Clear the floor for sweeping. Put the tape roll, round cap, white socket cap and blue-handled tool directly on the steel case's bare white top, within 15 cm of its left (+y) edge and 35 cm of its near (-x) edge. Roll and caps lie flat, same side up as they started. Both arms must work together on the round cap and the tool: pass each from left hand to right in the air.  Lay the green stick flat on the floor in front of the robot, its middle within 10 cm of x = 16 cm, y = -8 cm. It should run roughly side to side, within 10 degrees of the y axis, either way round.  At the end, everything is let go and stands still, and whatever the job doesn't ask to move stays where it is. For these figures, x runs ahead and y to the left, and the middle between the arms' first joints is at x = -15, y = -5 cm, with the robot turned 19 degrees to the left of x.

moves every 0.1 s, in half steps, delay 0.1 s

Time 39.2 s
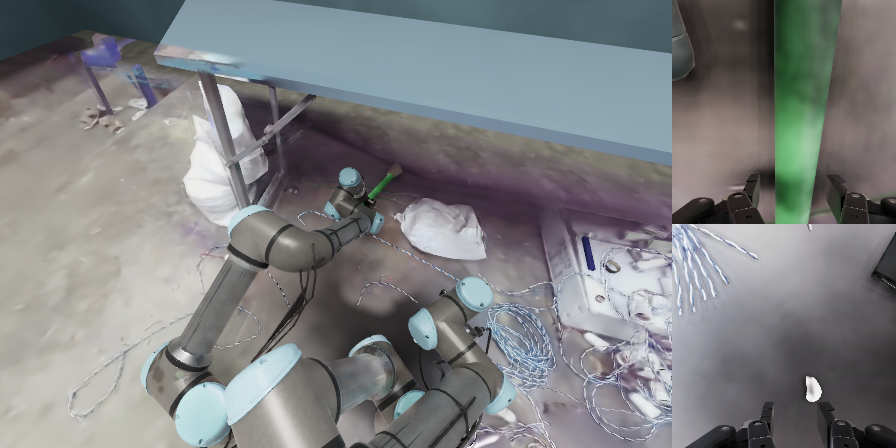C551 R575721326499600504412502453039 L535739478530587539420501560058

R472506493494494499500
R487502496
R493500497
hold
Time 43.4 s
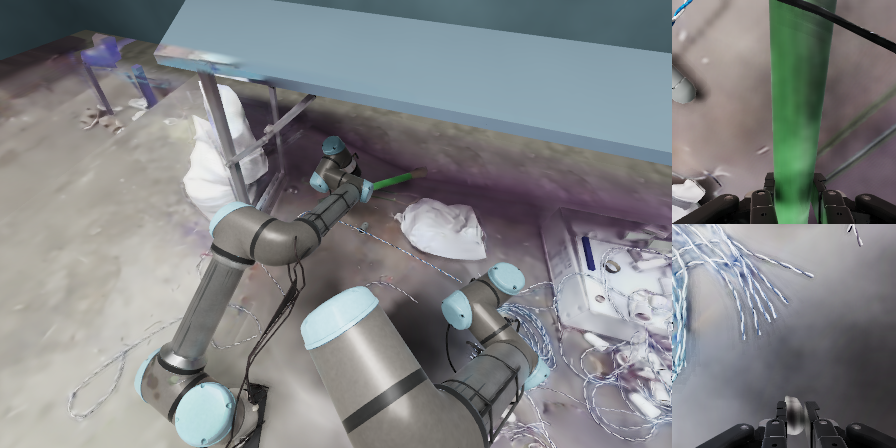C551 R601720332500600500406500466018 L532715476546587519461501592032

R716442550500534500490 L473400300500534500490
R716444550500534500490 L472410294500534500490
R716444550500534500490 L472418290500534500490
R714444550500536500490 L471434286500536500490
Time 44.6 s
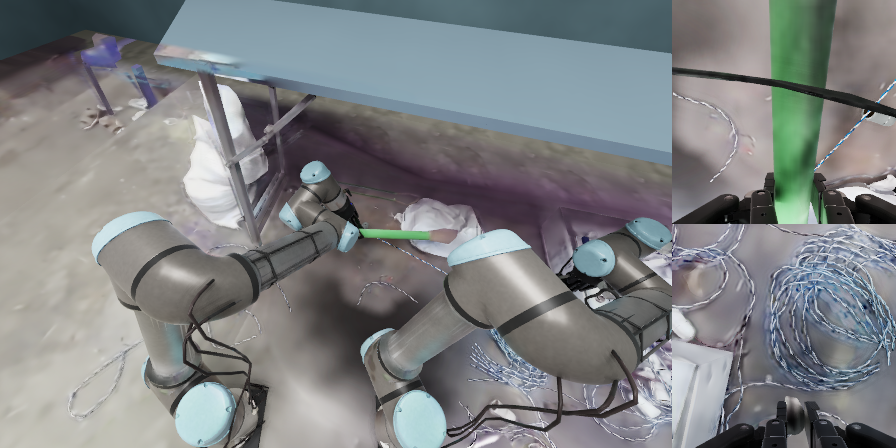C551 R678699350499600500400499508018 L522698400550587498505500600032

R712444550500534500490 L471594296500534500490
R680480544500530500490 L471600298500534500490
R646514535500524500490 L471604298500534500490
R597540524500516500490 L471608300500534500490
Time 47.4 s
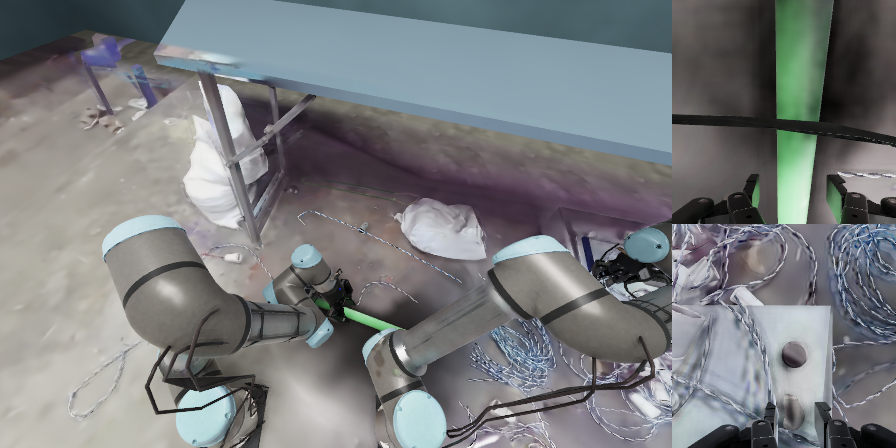C551 R713698358499600500404499527035 L513733345546587482536501593058

R500354500 L444362471
R500370500 L445382465
R500388500 L449402464
R500420500 L463436472
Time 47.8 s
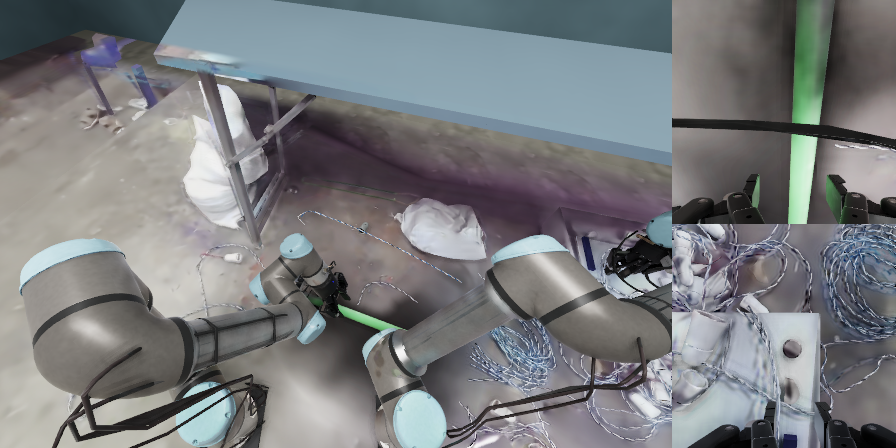C551 R713683358499600500404499527035 L507718343546587482536501593058

R500448500 L476462480
R500470500 L486480488
R500486500 L493490493
R500492500 L495496497
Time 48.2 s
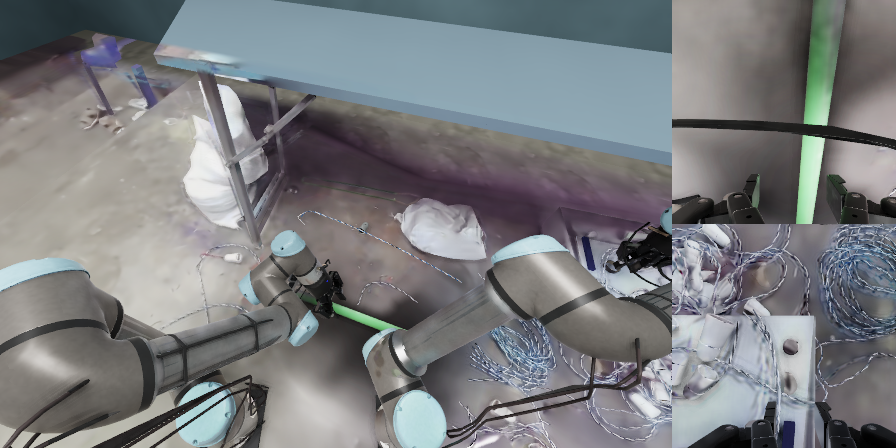C551 R713675358500600500404500527035 L504712340546587482536501593058

hold
hold
hold
hold
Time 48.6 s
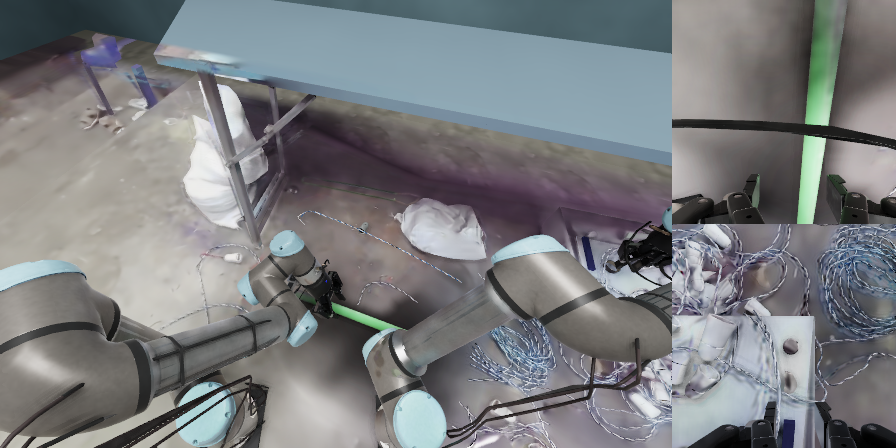C551 R713674358500600500404500527035 L503711340546587482536501593058

hold
hold
hold
hold
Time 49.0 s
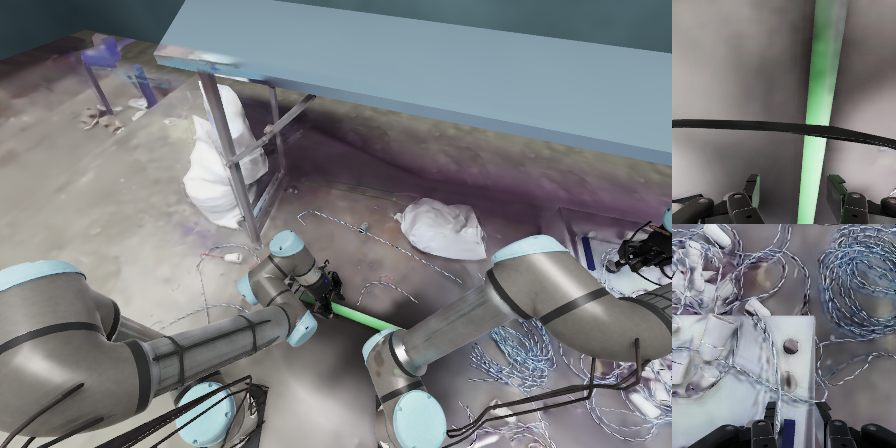C551 R713674358500600500404500527035 L503711340546587482536501593058

hold
hold
hold
hold
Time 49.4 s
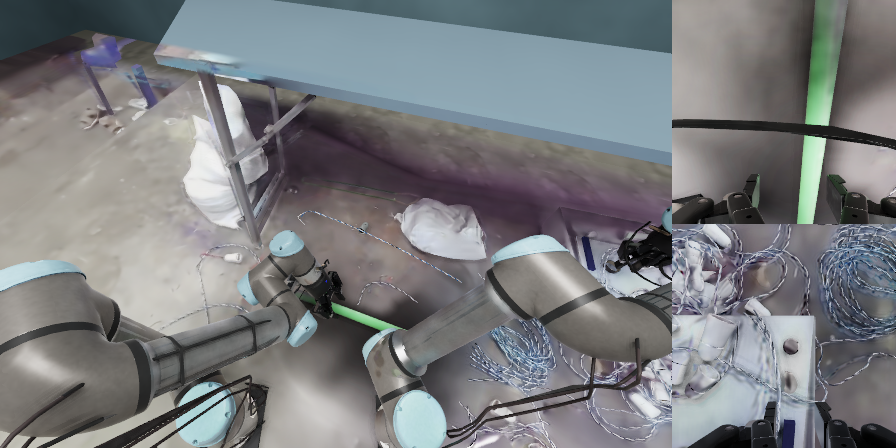C551 R713675358500600500404500527035 L503711340546587482536501593058

hold
hold
hold
hold
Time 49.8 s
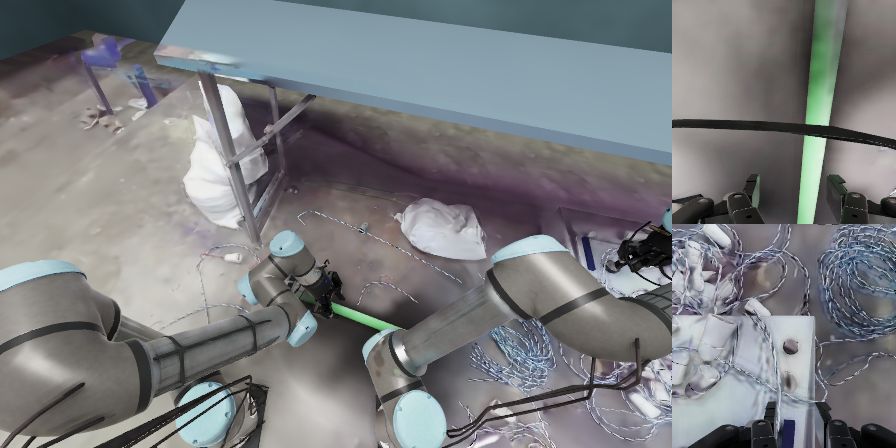C551 R713674358500600500404500527035 L503712340546587482536501593058

done
